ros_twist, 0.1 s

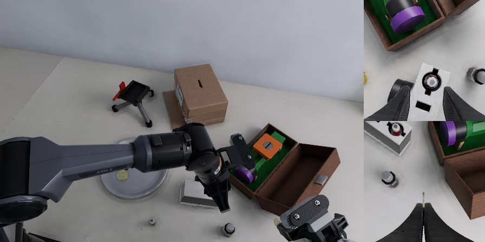R 176 -241 151, 41 39 -83, 70 -72 1, 1. L 253 -92 130, 19 -25 -95, -87 -49 -5, 33. Camera 1 -67 688, 58 15 -80, 25 -97 0

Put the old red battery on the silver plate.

right_twist: {linear: {x: 0.000, y: 0.000, z: 0.000}, angular: {x: 0.00, y: 0.00, z: 0.00}}
right_gripper: {position: 0.000}
left_twist: {linear: {x: -0.020, y: -0.014, z: -0.009}, angular: {x: 0.05, y: 0.01, z: 0.06}}
left_gripper: {position: 0.032}
